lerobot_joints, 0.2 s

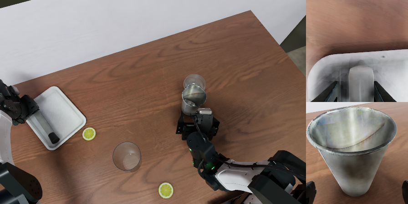R joints 21 92 12 54 39 19, 331 -242 84, 87 -35 -34, -38 -93 -1, 91. L joints 8 156 139 -49 4 -13, 608 334 20, 43 0 -90, 32 -94 15, 35. Camera 155 -14 760, 38 -14 -91, -37 -93 0
{"right_j1.pos": 21.2, "right_j2.pos": 92.4, "right_j3.pos": 12.0, "right_j4.pos": 53.8, "right_j5.pos": 39.1, "right_j6.pos": 18.8, "right_grip.pos": 100, "left_j1.pos": 8.1, "left_j2.pos": 155.5, "left_j3.pos": 139.2, "left_j4.pos": -48.9, "left_j5.pos": 4.1, "left_j6.pos": -13.0, "left_grip.pos": 39}

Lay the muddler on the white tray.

{"right_j1.pos": 16.7, "right_j2.pos": 98.1, "right_j3.pos": 15.6, "right_j4.pos": 57.7, "right_j5.pos": 34.7, "right_j6.pos": 15.5, "right_grip.pos": 100, "left_j1.pos": 8.0, "left_j2.pos": 152.5, "left_j3.pos": 139.0, "left_j4.pos": -49.0, "left_j5.pos": 4.0, "left_j6.pos": -13.1, "left_grip.pos": 39}
